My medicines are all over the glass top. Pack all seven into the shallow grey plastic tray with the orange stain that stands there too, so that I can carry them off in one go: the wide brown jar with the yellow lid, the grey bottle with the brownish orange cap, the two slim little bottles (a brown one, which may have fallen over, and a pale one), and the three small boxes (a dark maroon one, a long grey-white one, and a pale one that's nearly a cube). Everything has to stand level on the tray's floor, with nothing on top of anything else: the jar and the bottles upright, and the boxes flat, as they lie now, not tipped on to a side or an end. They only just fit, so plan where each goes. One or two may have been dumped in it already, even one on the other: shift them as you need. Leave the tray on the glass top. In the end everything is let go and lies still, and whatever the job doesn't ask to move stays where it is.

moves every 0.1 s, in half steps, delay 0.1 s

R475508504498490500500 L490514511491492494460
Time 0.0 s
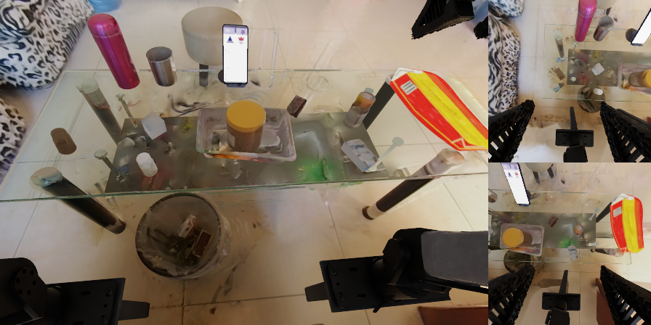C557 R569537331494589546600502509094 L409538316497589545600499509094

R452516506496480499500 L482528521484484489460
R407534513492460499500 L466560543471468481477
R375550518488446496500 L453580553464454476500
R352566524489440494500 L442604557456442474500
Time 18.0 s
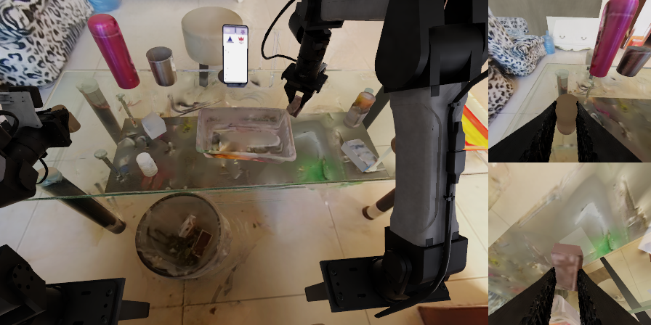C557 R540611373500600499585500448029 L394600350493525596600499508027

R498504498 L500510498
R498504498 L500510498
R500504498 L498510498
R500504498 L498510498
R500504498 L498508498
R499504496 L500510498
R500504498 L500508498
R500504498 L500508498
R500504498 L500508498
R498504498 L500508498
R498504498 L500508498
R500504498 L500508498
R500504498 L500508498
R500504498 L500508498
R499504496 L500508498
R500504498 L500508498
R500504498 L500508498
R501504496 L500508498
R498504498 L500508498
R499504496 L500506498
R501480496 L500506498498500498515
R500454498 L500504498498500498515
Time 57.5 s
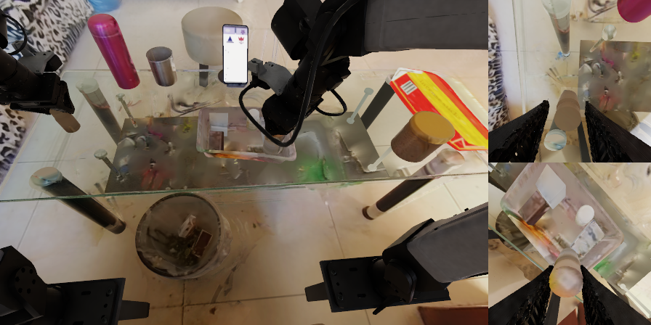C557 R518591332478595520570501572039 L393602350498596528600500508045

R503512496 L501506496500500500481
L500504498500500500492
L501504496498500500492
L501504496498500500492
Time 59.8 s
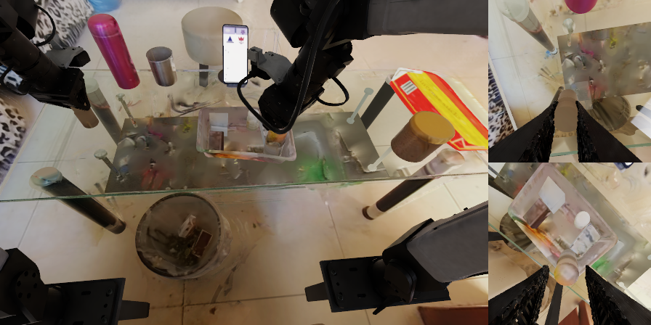C557 R517585333478595520571501570053 L412596350505597523599498486027

R625448492498542498500 L685422507508570499490
R657458494500558498540 L684428504508568499490
R673474486496568497540 L686432505509568497490
R680494479492574499522 L684448502505568497490
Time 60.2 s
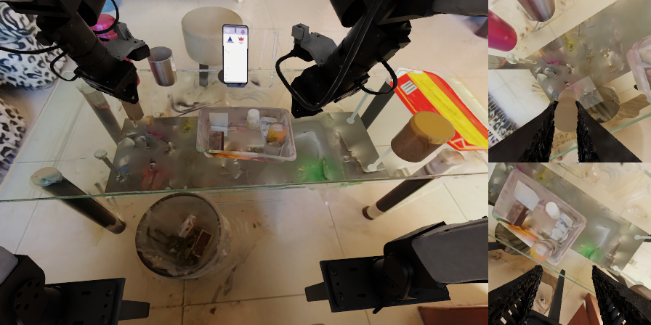C557 R536578336482595527585501552082 L442590352514597522587499451027

R680500481492578499500 L685468498500566498490
R678504481494578497500 L683482494496564499490
R673506482496578497500 L684484490496564501490
R671510484496576497500 L670484490498558500490
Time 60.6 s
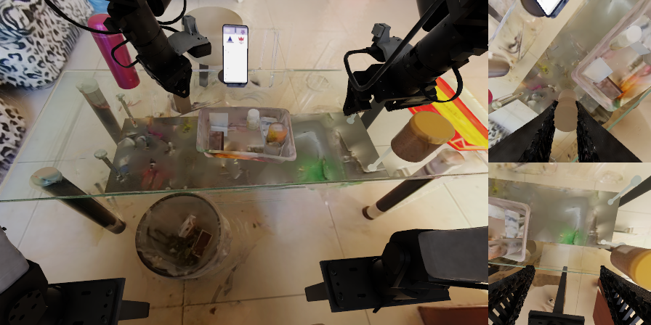C557 R570579336495595530600503507093 L475587354522596517562500422027

R671512486496574497500 L657488486498552500490
R657522494496566497500 L612498482496538501490
R647524506501558496500 L578504483496528501490
R613514517505540495500 L538498480496516501490
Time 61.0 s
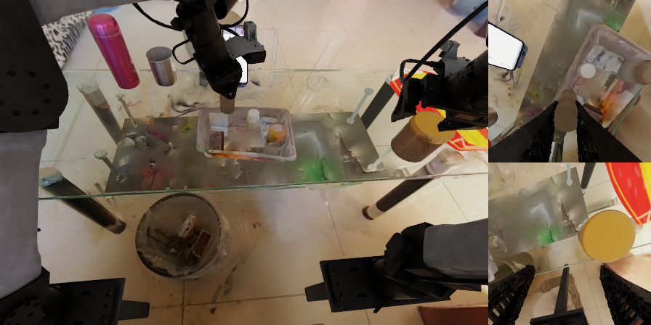C557 R593584332503597525596503473093 L496589355526596513545500410027

R587506523510528491500 L519488483496510501490
R553494523510516491500 L512478488
R535488520508510491500 L514476490
R524484516505506493500 L512480490
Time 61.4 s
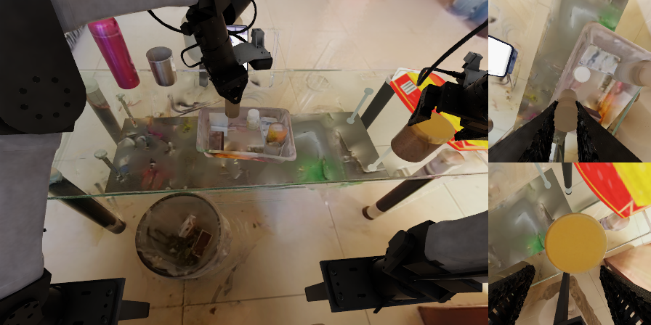C557 R604588333507597524592503460093 L497590354525596511541499409027

R520484513505506493500 L512482490
R520484512505506493500 L512486490
R520484512505506493500 L510492489
R518486511503504494500 L507498493
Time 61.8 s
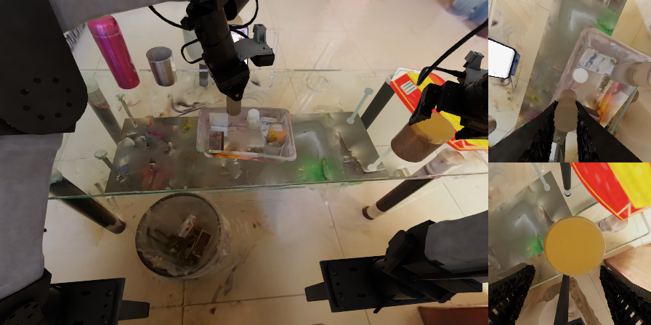C557 R605588334508596525591503459093 L498588354526596511540499408027

R513490508 L503500496
R508496503
hold
hold
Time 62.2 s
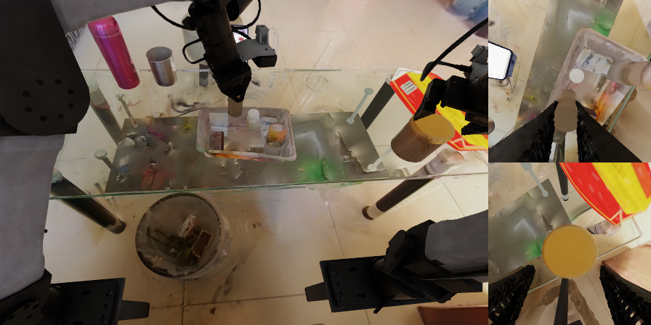C557 R607586335511596527591501458093 L499588353526596510539499408027

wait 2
R503516505502500498500 L507508505504500499490
R511530510507500497500 L515518507505502497490
R511544510 L513532506505502497490
R506558503500500500500 L511546506
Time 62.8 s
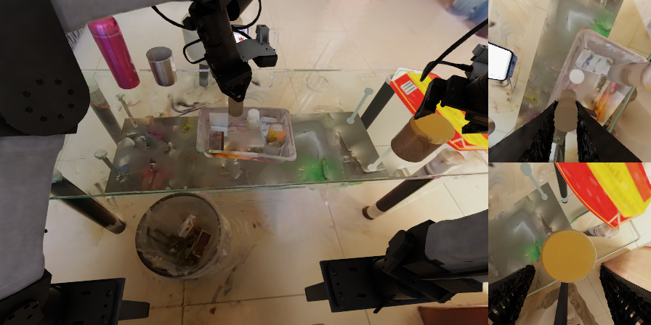C557 R608587336512595529591501457093 L500588353526596510539499408027

R501552508497498504500 L505554505
R502540512495498503500 L505552507
R501528516 L505548509
R501516520 L503544509
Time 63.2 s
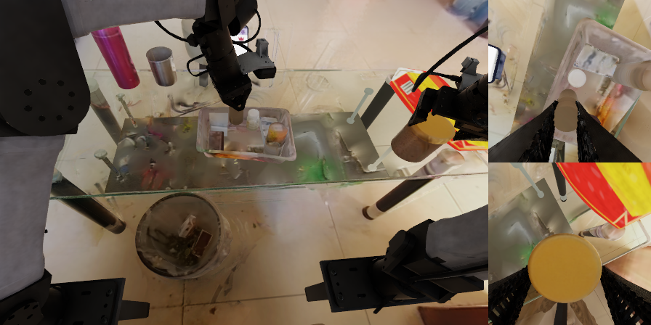C557 R610594337511596527590501457093 L500595352526596509539498408027

R501504520 L499536506502500498490
R501496516 L495534503
R500496510 L495526503
R499496508 L493520503
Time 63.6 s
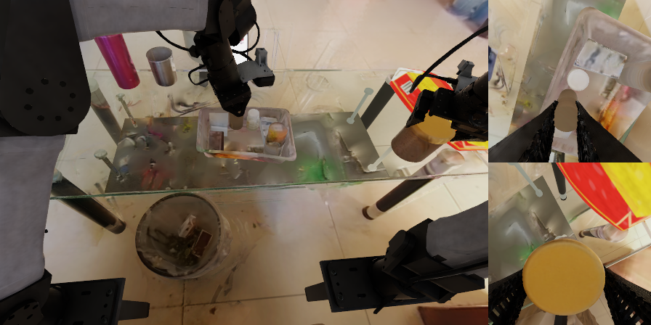C557 R610596339511596526590501457093 L500600352526596509538498408027

R497498508 L497512506
R497498508 L497510506
R497498506502498500485 L495510503
R497498504500498500485 L495510503
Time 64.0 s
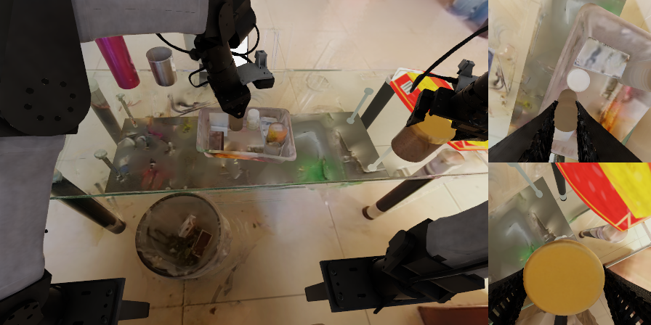C557 R611595339511596526590501457090 L500601352526596509538499408027

R497500504500498500491 L498506502
R497500504500498500492
R498500502500500500493
R498500502500500500493
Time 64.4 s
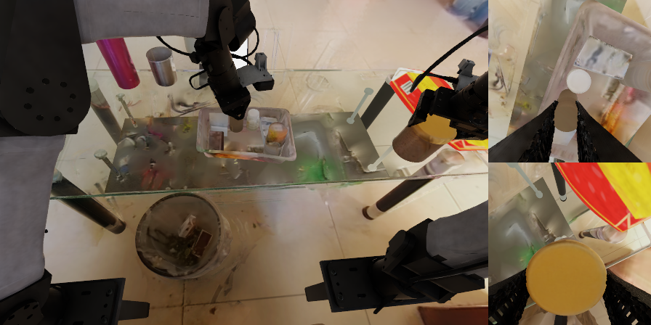C557 R611595339511596526590501457087 L500602352527596510538499408027

R498500502
hold
hold
hold
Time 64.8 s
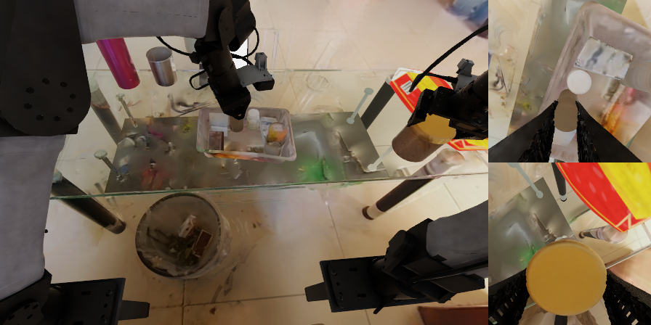C557 R610595340511596526590501457087 L500602353527596510538499408027

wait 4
R500490500 L496500497498500502515
R500482500 L496500497498500502515
R500470500 L498500498500500502512
R497464495
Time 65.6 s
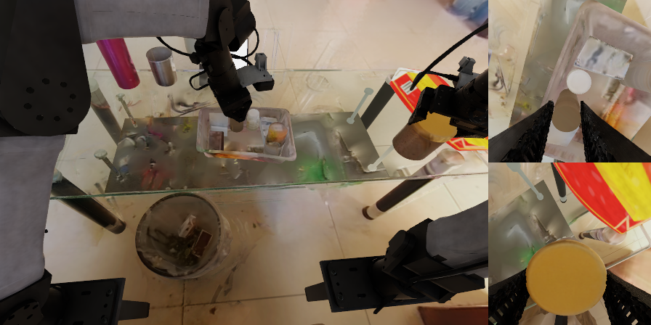C557 R611594341512595527590501457087 L500602352527596510538499407040

R484450489497496504490 L498482500
R472438483495494503490 L498464502
R434418481495484503490 L498438502
R400402479498474502490 L501414504
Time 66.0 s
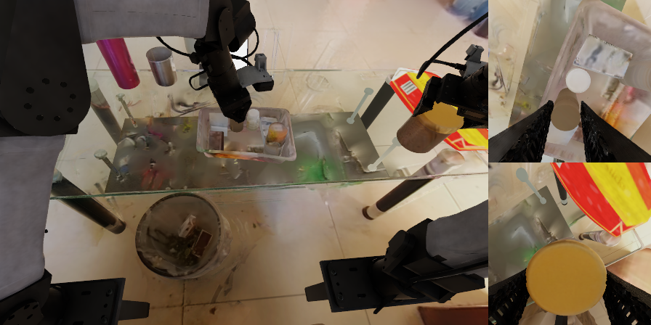C557 R610588342511596527591501458086 L500601352526596509538498407040

R362398475498460502490 L484396497502496500500
R345404470498454502490 L466388486500490500500
R336424465496448501490 L419386460500476500500
R334440460491446503490 L379366449505464497500
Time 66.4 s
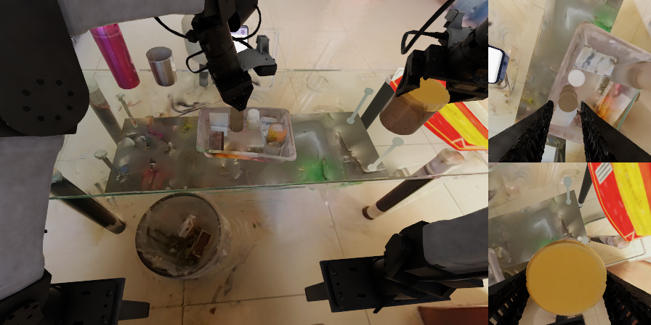C557 R589574344505595531598501480086 L499592352526596509539498408040

R336450461492442501490 L341360443509448493500
R340452463494442501490 L329370445513438494500
R342456464496442499490 L325402442513432496500
R343458466498442500490 L325428441511428498500
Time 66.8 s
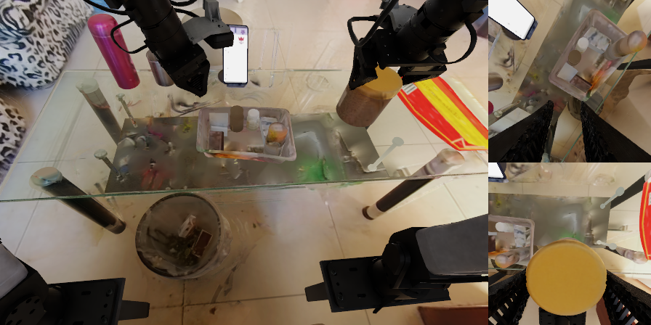C557 R555567342493596529598502519086 L472572340526595519561499421040

R345468468498444500490 L321442440509422497500
R348480473496446499490 L319444443511416498500
R350498477492450497490 L317450441512410498500
R349504479492452497490 L318458435512406500500
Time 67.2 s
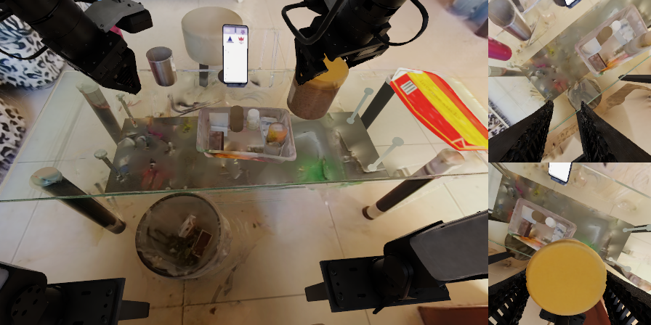C557 R530562339484595528588501547086 L448566332520593529584498446040

R367512482494460497490 L328472435510406500500
R383518485496466497490 L340480437510410502500
R425526488496478497490 L380494452506428501500
R452530496498486498490 L413504465506446503500
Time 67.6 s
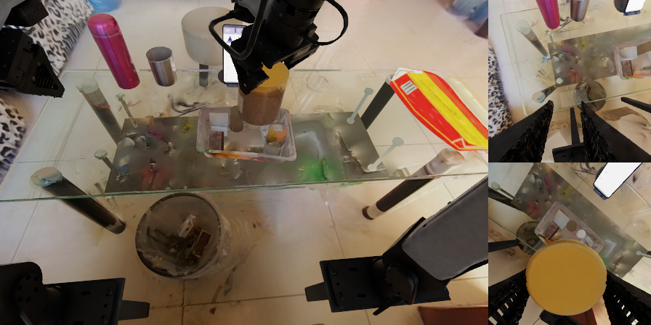C557 R504566336480596519573502568086 L419563321505592540600497494041

R482518501 L450502482505468505500
R493506505 L471494493507480505500
R499502504 L479480505511486508500
R502502502 L481478507511488508500
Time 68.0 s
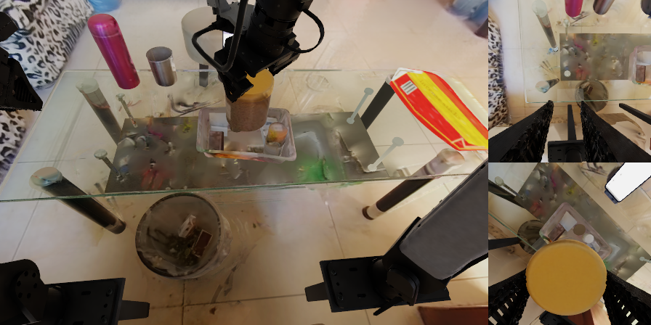C557 R502568336479596519572502570086 L416566318503593538600496503041

R504504501 L481478507511488508500
R504504501 L481478507511490508500
R504504501 L483480505509492506500
R504504499 L487486504507494505500
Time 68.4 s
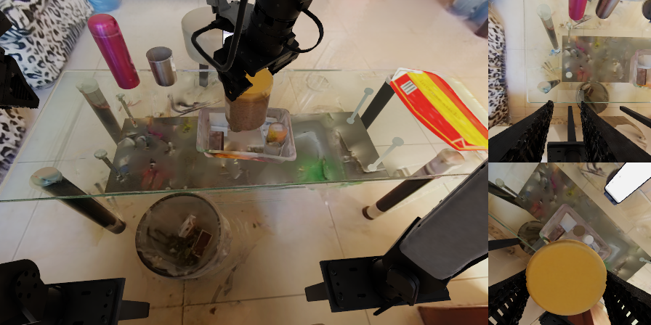C557 R501568336479596519572502570086 L415564318500592540600497506041

R505504497 L491492505
R505502497 L497494504
R504500499 L499496504
R504498501
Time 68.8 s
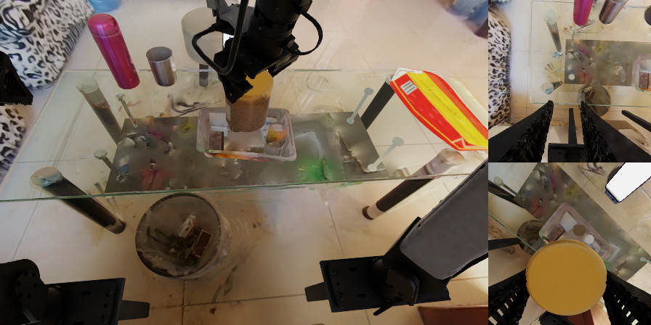C557 R502569336479596519572502570086 L413563318497591542600499508041

R502496500
R502496500
R502496500
R502496500
R502496500
R500496500
R500496500
R500496500
R500496500
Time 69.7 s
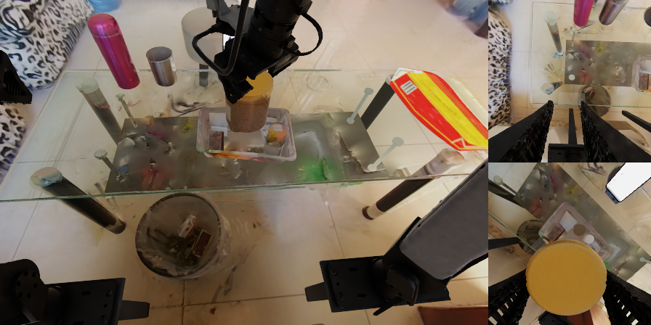C557 R502569336480596519571502570086 L413563318497591542600499509041

R500496500
R500496500
R500496500
R500496500
R497508508504500503490
R491518515505500505490
R491534515505500505490
R492542513
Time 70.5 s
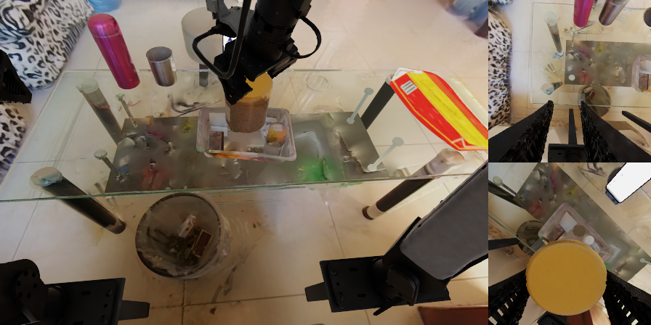C557 R501570336479596519571501570086 L413563318497591542600499509041

R492544509
R492542509
R492540509
R492540509503500505490
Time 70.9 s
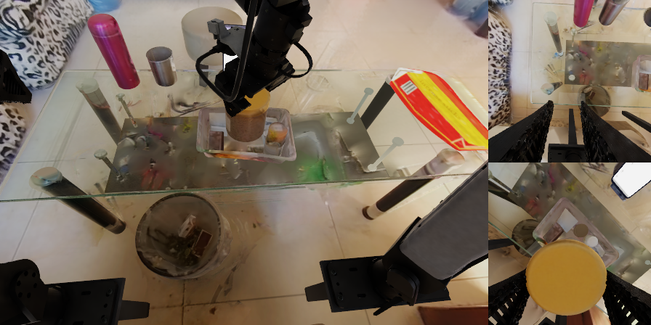C557 R502579337479596519571501570086 L413563318497591542600499509041

R492540509503500505490
R492540509503498505490
R494544509
R496546510
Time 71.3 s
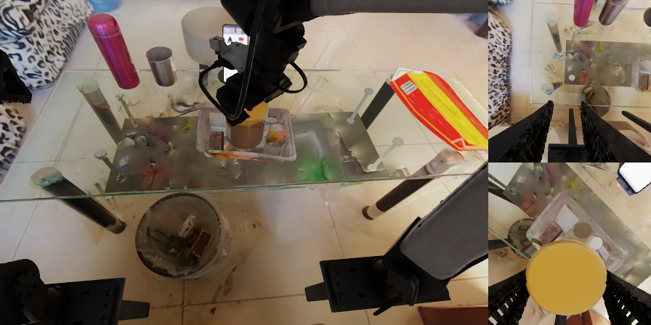C557 R502586337479596520571501571086 L413563318497591542600499509041

R498542510
R498540510
R501536506498500502490
R504536501
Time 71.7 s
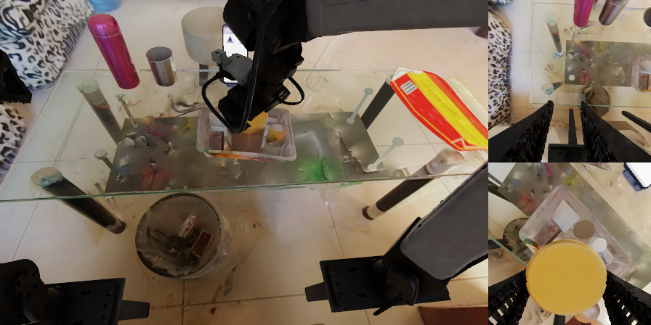C557 R502590337478595521570500571086 L413563318497591542600499509041

R504530501
R502526500
R500516502
R500516502
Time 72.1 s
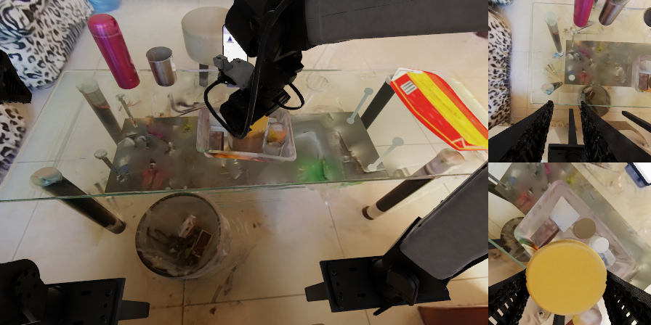C557 R502592337478595521570500571086 L413563318497591542600499509041

R500516500
R500516500
R502516498494502499490
R500516498494502499490
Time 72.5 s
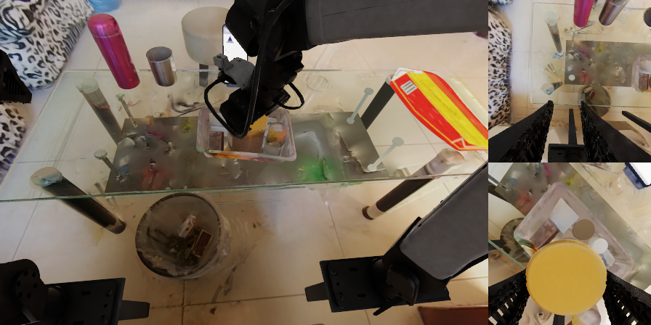C557 R503592337478595522571500571086 L413563318497591542600499509041

R501516496494500499490
R499514496
R499506496
hold
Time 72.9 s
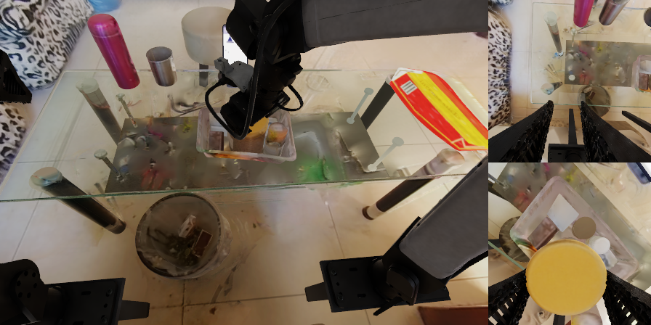C557 R503594337479596520571501571086 L413563318497591542600499509041

hold
hold
R498500498498500500514
R498500498498500500508
R500500498500500500506
